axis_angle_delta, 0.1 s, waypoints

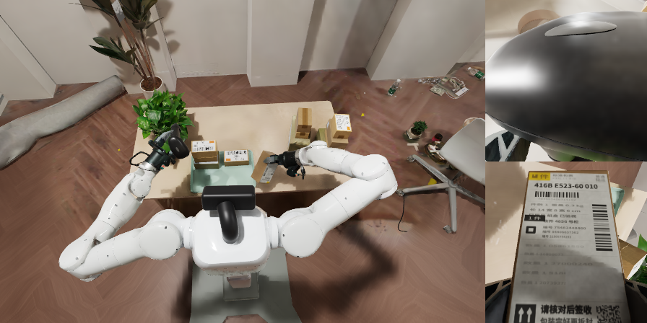R 417 -164 167, 23 72 -65, -24 69 68, 73. L 442 257 345, 84 -54 10, -19 -45 -87, 49. Camera -199 -46 1256, 49 1 -87, 0 -100 -2

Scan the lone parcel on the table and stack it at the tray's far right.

right position: -0.4 2.0 1.1; rotation: 0.11 0.69 -0.72 19.0; gripper: 3.4
left position: 0.0 0.0 0.0; rotation: 0.21 0.96 0.17 0.5; gripper: 0.5
